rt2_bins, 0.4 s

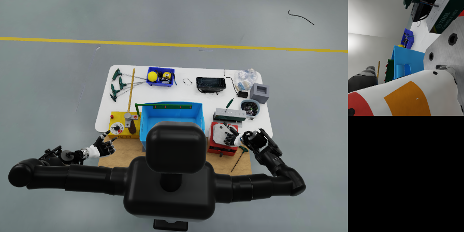R 399 -288 184, 85 49 -19, -7 -25 -97, 90, tips -41 101 189, -35 204 195, -47 126 145, -65 132 133, -87 137 128. L 277 319 272, 85 -50 15, 11 -10 -99, 89, tips 33 80 193, 34 197 203, 41 119 149, 61 124 139, 84 127 136. Camera -169 -10 1284, 50 2 -87, 6 -100 2

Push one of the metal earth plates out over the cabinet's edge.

0 127 129 124 128 128 128 3 128 128 128 128 128 128 128 128 128 128 128 128 128 128 128 128 128 128 128 128 128 15 128 128 128 128 128 128 128 128 128 128 128 128 128 128 128
